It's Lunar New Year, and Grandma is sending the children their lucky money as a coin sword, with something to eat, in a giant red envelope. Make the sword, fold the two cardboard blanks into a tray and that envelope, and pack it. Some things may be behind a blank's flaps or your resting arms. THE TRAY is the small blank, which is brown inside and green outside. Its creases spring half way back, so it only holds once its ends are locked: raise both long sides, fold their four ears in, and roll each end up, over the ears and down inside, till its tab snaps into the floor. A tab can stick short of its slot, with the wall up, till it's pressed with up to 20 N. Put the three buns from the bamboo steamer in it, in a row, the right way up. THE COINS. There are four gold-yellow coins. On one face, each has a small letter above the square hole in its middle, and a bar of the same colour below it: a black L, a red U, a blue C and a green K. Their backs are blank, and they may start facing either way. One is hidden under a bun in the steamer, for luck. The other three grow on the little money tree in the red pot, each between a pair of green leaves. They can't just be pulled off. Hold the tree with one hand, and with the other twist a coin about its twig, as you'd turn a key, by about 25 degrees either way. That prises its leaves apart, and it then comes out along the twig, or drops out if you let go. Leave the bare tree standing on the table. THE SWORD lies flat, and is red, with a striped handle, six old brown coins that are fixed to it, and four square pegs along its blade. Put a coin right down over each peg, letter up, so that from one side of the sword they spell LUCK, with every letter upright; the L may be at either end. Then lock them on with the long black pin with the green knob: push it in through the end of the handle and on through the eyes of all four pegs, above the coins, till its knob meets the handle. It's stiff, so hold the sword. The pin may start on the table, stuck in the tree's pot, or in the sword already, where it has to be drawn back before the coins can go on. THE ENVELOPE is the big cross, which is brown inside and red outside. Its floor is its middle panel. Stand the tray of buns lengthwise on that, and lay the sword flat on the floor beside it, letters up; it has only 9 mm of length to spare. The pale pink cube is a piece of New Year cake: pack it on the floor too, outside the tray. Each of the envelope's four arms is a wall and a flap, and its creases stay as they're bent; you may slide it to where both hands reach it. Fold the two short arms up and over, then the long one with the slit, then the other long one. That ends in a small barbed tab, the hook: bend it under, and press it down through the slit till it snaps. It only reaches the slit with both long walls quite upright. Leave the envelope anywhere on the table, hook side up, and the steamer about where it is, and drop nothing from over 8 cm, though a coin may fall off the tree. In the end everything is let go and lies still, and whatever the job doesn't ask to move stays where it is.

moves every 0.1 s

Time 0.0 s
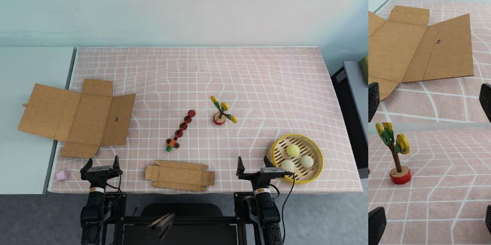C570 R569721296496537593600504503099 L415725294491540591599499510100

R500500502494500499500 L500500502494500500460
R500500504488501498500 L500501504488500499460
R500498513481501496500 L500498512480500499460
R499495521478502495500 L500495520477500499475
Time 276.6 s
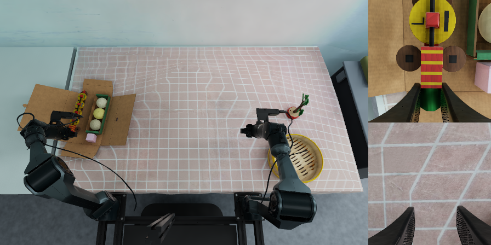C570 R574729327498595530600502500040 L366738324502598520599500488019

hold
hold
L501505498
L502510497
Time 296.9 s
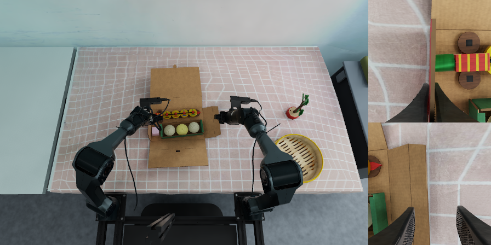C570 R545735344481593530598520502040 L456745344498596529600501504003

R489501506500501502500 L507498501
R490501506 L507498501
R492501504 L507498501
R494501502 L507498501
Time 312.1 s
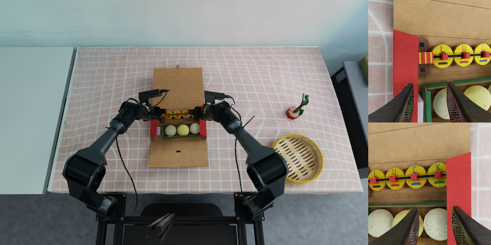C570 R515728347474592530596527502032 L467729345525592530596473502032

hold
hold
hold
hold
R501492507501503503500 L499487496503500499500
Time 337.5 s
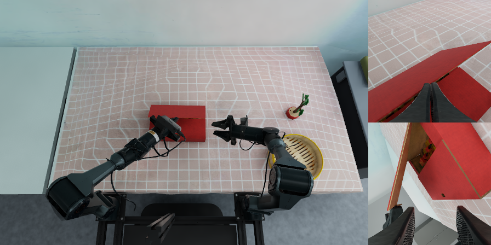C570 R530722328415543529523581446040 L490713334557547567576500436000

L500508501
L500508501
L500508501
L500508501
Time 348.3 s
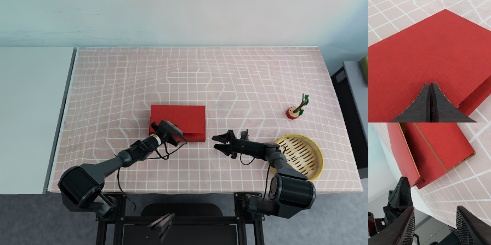C570 R530727314415544529523581445040 L488731331552560561576500436000

R500497500 L499503498
R499497500 L499503498
L499503498
L499503498
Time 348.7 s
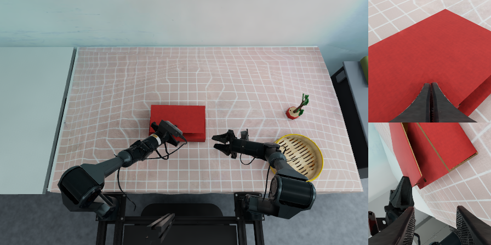C570 R530726314415544529523581446040 L488731331551560561577500436000

L499503498
L499503498
L500502499
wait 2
L500505499498500502500
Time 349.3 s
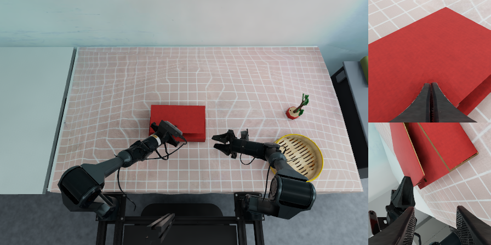C570 R530726314415544529523581446040 L488732331551561561577499436000

L500510498498501503500
L500513498497501503500
L501512499497500503500
L500517498497500503500
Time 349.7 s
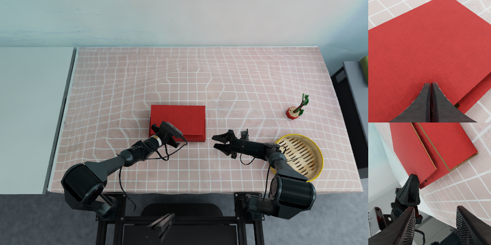C570 R530726314415544529523581446040 L488736330550565558577499436000

L499520498496501504500
L499516499497500503500
L498521497496500504500
L497522496495500504500
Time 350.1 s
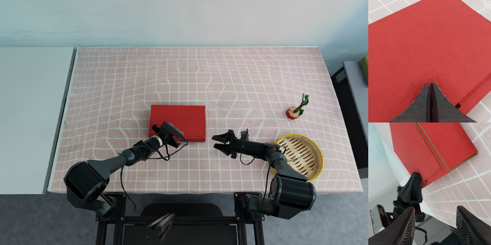C570 R530726314415544529523581446040 L488738330550565558576499435000

L496526495494500505500
L495525494494500505500
L494528493493500506500
L493529492493500507500
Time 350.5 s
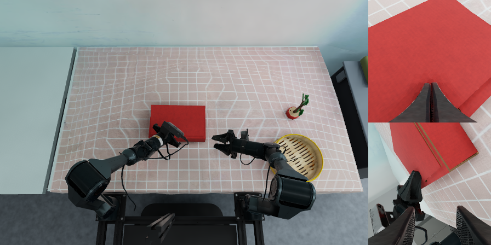C570 R530726314415544529523581446040 L489738331550564558576499435000

L493530492493500507500
L492533490492501507500
L491535489491500508500
L489536488490500508500
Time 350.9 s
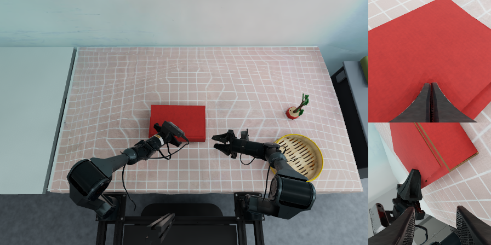C570 R530726314415544529523581446040 L490738332551562559576499435000

L488536487490500509500
L488536487490500509500
L487536487490500509500
L487536486490500510500
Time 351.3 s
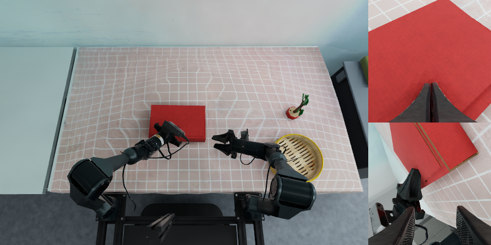C570 R530726314415544529523581446040 L490738332551562559576499435000

L487536486490500510500
L487536486490500510500
L487536486490500509500
L487536486490500509500
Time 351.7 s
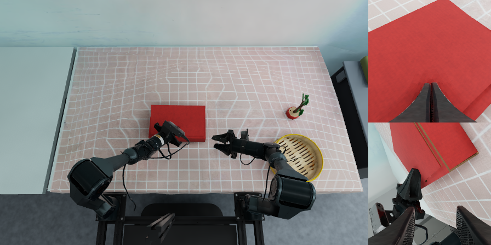C570 R530726314415544529523581446040 L490738332551562559576499435000

L487536486490500509500
L487536486489500509500
L486521486491499508500
L485508485493499507500
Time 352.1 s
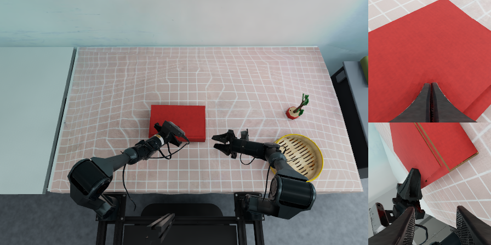C570 R530726314415544529523581446040 L491738332552562559576499435000

L481491482497498504500
L479469482501496500500
L472454481508495494500
L471440484515495489500
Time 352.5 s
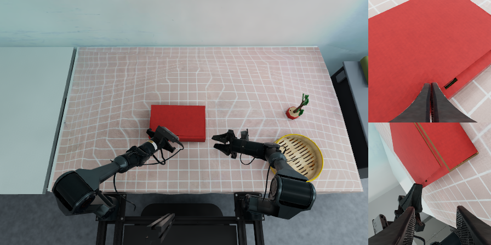C570 R530726314415544529523581446040 L483735324547567558578500437000

L466436483519495485540
L460438482520495485540
L463446484517495487540
L468453487515496489528
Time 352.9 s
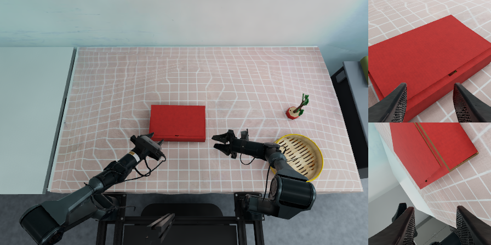C570 R530726314415543529523581446040 L469719315552550570581500441051

L482465495511498493514
L492477500507499495505
L498483503505499497500
L499484505505499497500
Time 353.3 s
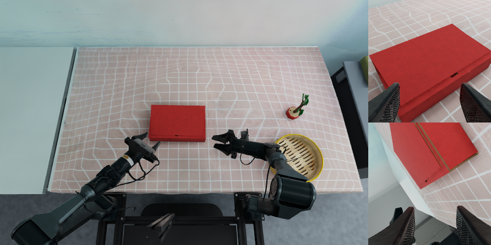C570 R530726314415543529523581446040 L466715313552546572581500441060

L499484505505499497500
L499484505505499497500
L499484505505499496500
L500484505505499496500
